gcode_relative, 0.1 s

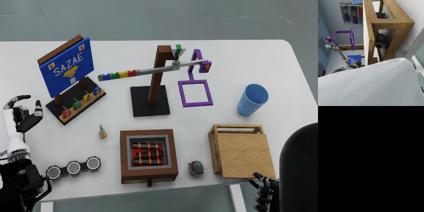R 256 -202 26, 87 46 -14, -12 -7 -99, 36, tips -45 118 186, -46 174 203, -49 123 148, -68 130 137, -88 137 128. L 484 424 86, 83 -50 26, 53 84 -8, 25, tips 36 113 189, 39 175 200, 43 125 148, 65 130 140, 85 134 133. Camera 21 201 850, 50 -15 -86, -7 -99 13

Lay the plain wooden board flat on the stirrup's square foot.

T1 G91 G1 X3.6 Y1.0 Z0.1 A0.0 B0.0 C0.0 S33.5
T2 G91 G1 X0.0 Y0.0 Z0.0 A0.0 B0.0 C0.0 S29.1
